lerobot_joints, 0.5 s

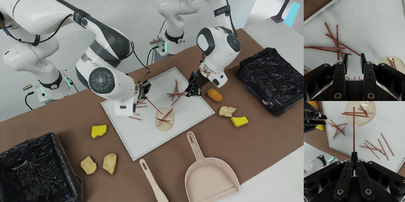R joints 14 5 11 -104 30 106 5, 479 -51 234, -23 45 -86, 13 -87 -48, 2. L joints -28 1 7 -126 -25 123 -66, 478 190 97, -14 -32 -94, 90 -44 1, 27. Camera 906 -237 961, -46 24 -85, 46 89 0
{"right_j1.pos": 13.6, "right_j2.pos": 5.4, "right_j3.pos": 10.9, "right_j4.pos": -103.8, "right_j5.pos": 29.8, "right_j6.pos": 105.8, "right_j7.pos": 4.6, "right_grip.pos": 2, "left_j1.pos": -27.5, "left_j2.pos": 1.1, "left_j3.pos": 7.1, "left_j4.pos": -125.7, "left_j5.pos": -24.5, "left_j6.pos": 122.6, "left_j7.pos": -66.3, "left_grip.pos": 31}

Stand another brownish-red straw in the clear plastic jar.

{"right_j1.pos": 13.6, "right_j2.pos": 14.9, "right_j3.pos": 10.0, "right_j4.pos": -92.5, "right_j5.pos": 44.3, "right_j6.pos": 99.0, "right_j7.pos": 56.8, "right_grip.pos": 0, "left_j1.pos": -26.5, "left_j2.pos": 2.6, "left_j3.pos": 7.4, "left_j4.pos": -131.9, "left_j5.pos": -24.6, "left_j6.pos": 127.5, "left_j7.pos": -59.3, "left_grip.pos": 31}
